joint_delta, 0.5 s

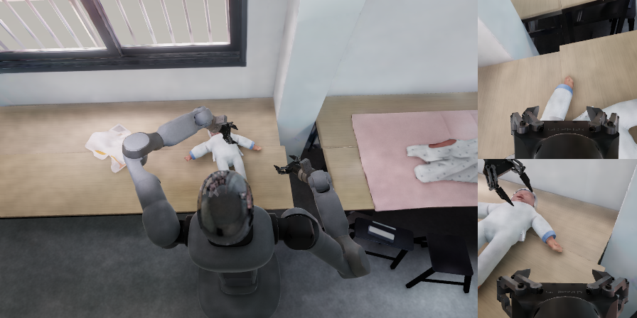R joints -88 45 39 118 28 -38 -28, 445 -256 151, 67 44 -59, 54 -84 0, 102. L joints -21 -59 78 -72 -47 17 42, 596 -20 166, 15 -56 -82, -98 4 -20, 81. Camera -182 -37 1406, 46 1 -89, -2 -100 -2

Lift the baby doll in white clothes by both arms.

R683432322395525531487500 L488618486409467519480510
